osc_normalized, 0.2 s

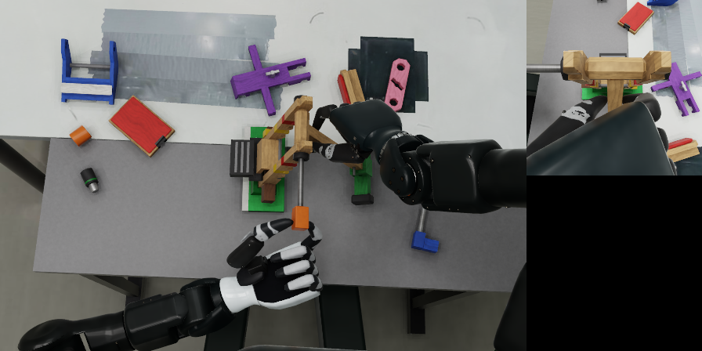R 450 -42 191, 3 64 -77, 100 -1 2, 15, tips -12 77 195, -5 112 194, -15 81 136, -37 91 130, -58 103 126. L 309 -21 230, 71 -18 68, -2 -97 -24, 19, tips 18 63 195, 27 136 187, 33 95 136, 54 101 128, 77 112 122. Camera 129 26 1140, 26 1 -96, 3 -100 0

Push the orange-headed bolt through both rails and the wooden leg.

[0.000, 0.000, 0.000, 0.000, 0.000, 0.000, 1.00, 0.000, 0.000, 0.000, 0.000, 0.000, 0.000, 0.000, 0.000, 0.000, 0.000, 0.000, 0.000, 0.000, 0.000, 0.000, 0.045, 0.001, 0.003, 0.000, 0.000, 0.000, 1.00, 0.000, 0.000, 0.000, 0.000, 0.000, 0.000, 0.000, 0.000, 0.000, 0.000, 0.000, 0.000, 0.000, 0.000, 0.000]
